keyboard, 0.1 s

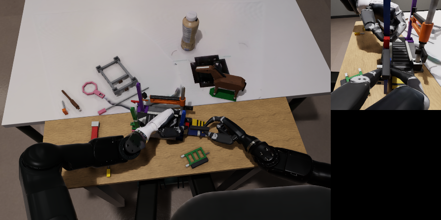R 131 788 319, -94 34 5, 6 2 100, 12, tips -1 98 169, -1 134 177, -14 100 120, -32 100 120, -50 102 118. L 72 763 325, 94 32 -10, 10 2 99, 10, tips -1 105 161, -4 136 172, 7 102 116, 26 106 115, 44 111 111. Camera 872, 0 90 45, 100 0 0

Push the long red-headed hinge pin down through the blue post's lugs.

R> x12 L> d1 x10
